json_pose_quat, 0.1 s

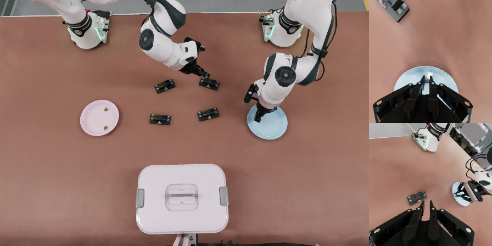R 315 95 146, -12 60 -79, 68 63 37, 18. L 459 346 17, 0 0 -100, -89 46 0, 16. Camera 869 28 1034, -35 -3 -94, -1 100 -2
{"right": {"position": [0.315, 0.095, 0.146], "rotation": [0.172, -0.332, -0.886, -0.276], "gripper": 0.018}, "left": {"position": [0.459, 0.346, 0.017], "rotation": [0.002, -0.518, 0.855, 0.002], "gripper": 0.016}}

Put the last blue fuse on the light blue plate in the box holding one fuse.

{"right": {"rotation": [0.172, -0.333, -0.885, -0.276]}, "left": {"position": [0.458, 0.345, 0.038], "rotation": [-0.032, -0.582, 0.813, -0.003], "gripper": 0.000}}
